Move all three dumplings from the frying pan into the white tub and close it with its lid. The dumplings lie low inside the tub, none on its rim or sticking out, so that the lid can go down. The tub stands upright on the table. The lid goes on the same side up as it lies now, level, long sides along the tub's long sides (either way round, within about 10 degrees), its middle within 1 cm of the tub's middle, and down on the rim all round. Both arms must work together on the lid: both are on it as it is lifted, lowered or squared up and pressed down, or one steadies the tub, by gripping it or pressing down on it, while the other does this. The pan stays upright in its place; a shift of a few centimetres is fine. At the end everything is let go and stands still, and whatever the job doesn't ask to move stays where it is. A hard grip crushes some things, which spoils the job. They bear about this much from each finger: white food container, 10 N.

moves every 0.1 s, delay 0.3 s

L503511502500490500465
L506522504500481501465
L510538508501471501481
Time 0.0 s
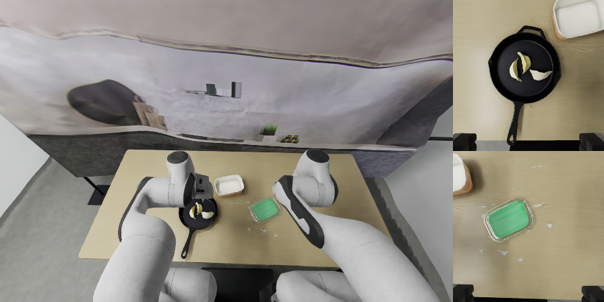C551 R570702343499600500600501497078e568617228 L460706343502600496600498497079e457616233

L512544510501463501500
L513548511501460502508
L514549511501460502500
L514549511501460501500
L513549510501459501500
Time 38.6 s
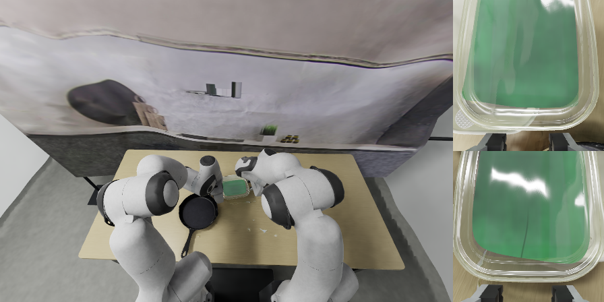C551 R531759392472596495480500598035e550631311 L486755382512599502521500402033e440626308

R489506513499499503500 L498504513
R488505504 L497507505
R487503498 L495506499
R488501498 L496501500
R490500498501500498500 L498504500501500497500
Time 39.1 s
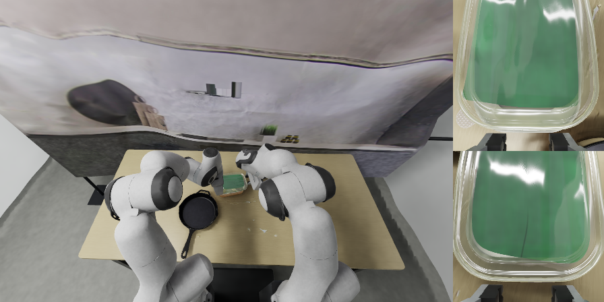C551 R528763402466594493479500598035e549637317 L484756391506600501521500402033e440629312

R493501498501500495500 L501509500501500494500
R495502498501500493500 L503512500502500492500
R496501499501500493500 L504512500502500492500
R497501499501500495500 L505508500502500494500
R498502499501500496500 L506506500501500496500
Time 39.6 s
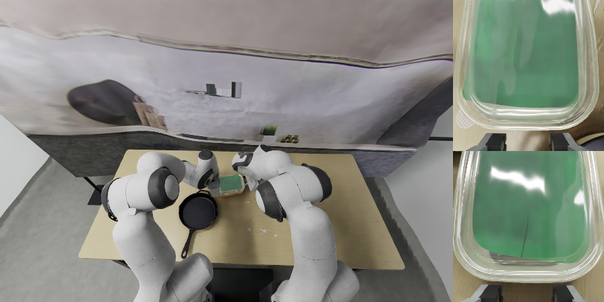C551 R525763401472596494479500598035e547637316 L481760391512599502521500402033e437631313

R497503499501500497500 L506505501500500496500
R497503499500500497500 L505506501500500496500
R497503499 L505504501500500497500
R497502499 L506504500
R497502499 L506502500
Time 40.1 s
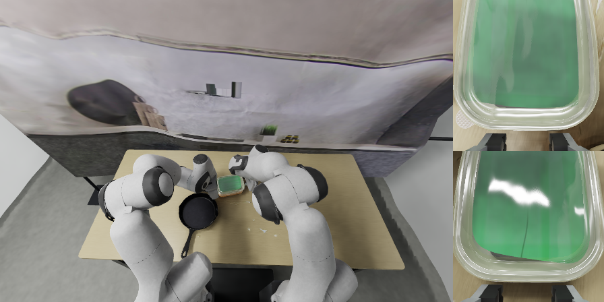C551 R525763401478597496479500598035e544637315 L480763391518598504521500402033e433634315

R497501499 L506501500
R497501499 L506501500
R497501499 L506501500
R497501499 L506501500
R497501499 L506501500
R497501499 L506501500
R497501499 L506501500
R497501499 L506501500
R497501499 L506501500
R497501499 L506501500
R504499501 L500499499
R510497502 L493497497
R514478503 L489478496
R515459505 L487460495
R511451502 L491453495
R510460500 L495460495
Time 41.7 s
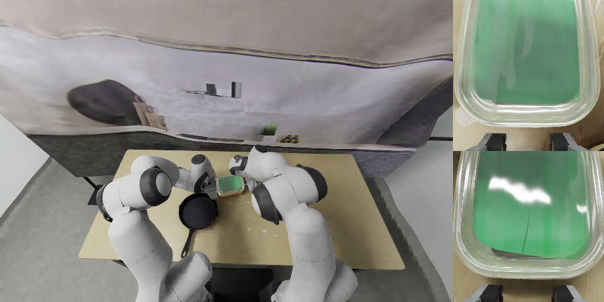C551 R528762402479598495479500598035e545635314 L478761391520598505521500402033e432633312

R508478500 L497475497
R506484501 L496484497
R504492501 L499493498
R503497500 L501498498
R503500500
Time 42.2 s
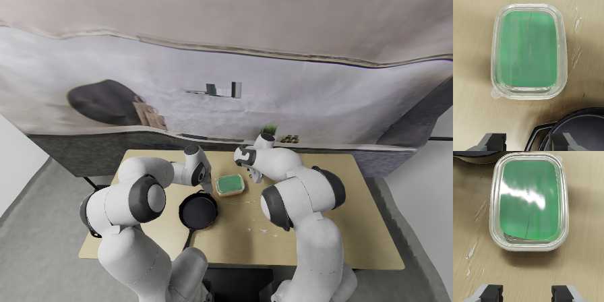C551 R531744403478597495479500598035e549628307 L474743390520598504521500402033e433624300

R503500501
R503499502
R503499502
R502499501
hold
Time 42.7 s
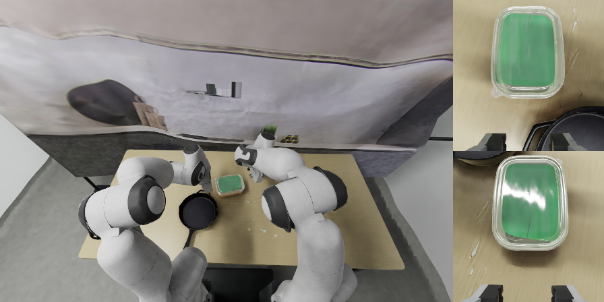C551 R531743403478598495479500598035e550627306 L474742390520598504521500402033e433623299

hold
hold
hold
hold
hold
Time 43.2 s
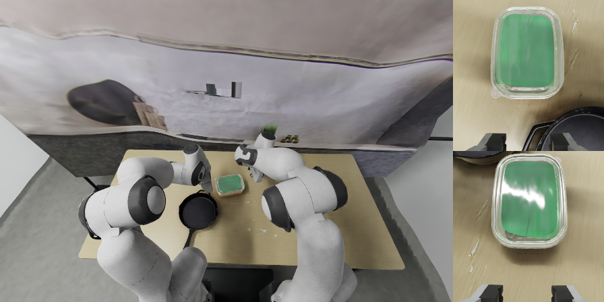C551 R532743403479598495479500598035e550627306 L474742390520598504521500402033e433623299

hold
hold
hold
hold
hold
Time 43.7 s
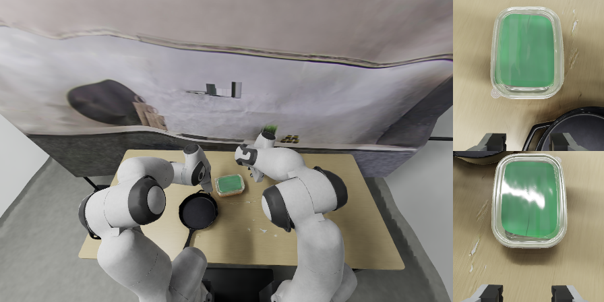C551 R532743403479598495479500598035e550627306 L474742390520598504521500402033e433623299

hold
hold
hold
hold
hold
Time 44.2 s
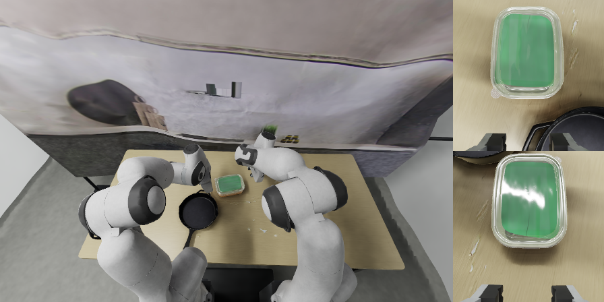C551 R532743403479598495479500598035e550627306 L474742390520598504521500402033e433623299

done
